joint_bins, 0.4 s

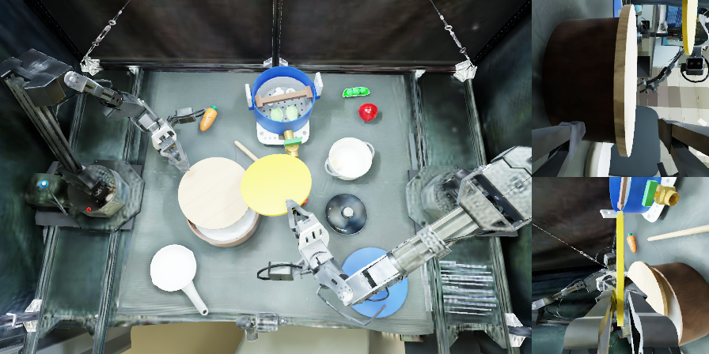R joints 35 14 11 -70 85 26, -56 -39 213, 80 49 -35, -29 -20 -94, 7. L joints 66 17 55 -68 86 75, 52 228 93, -71 -69 -15, -12 -9 99, 63. Camera -211 12 924, 29 1 -96, 2 -100 0

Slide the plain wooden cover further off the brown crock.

128 128 128 128 128 128 0 128 133 128 126 132 131 255
